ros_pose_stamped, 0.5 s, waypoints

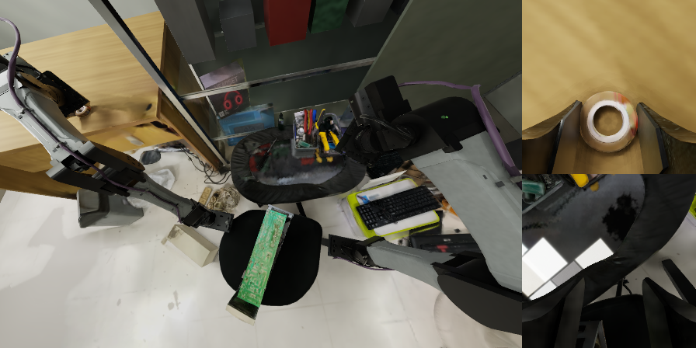R 278 -176 229, 50 -13 -86, -35 -93 -6, 51. L 276 763 317, 44 72 -54, 85 -52 0, 48. Camera 18 10 657, 32 16 -93, 20 -98 -10
right_pose: {position: {x: 0.2784, y: -0.1759, z: 0.2285}, orientation: {x: 0.946, y: -0.182, z: 0.266, w: 0.019}}
right_gripper: {position: 0.0513}
left_pose: {position: {x: 0.2762, y: 0.7634, z: 0.3172}, orientation: {x: -0.764, y: -0.429, z: -0.420, w: 0.237}}
left_gripper: {position: 0.0484}

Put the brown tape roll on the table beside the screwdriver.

right_pose: {position: {x: 0.2785, y: -0.1754, z: 0.2291}, orientation: {x: 0.947, y: -0.181, z: 0.265, w: 0.021}}
right_gripper: {position: 0.0522}
left_pose: {position: {x: 0.2625, y: 0.7228, z: 0.3585}, orientation: {x: -0.759, y: -0.427, z: -0.430, w: 0.238}}
left_gripper: {position: 0.0056}
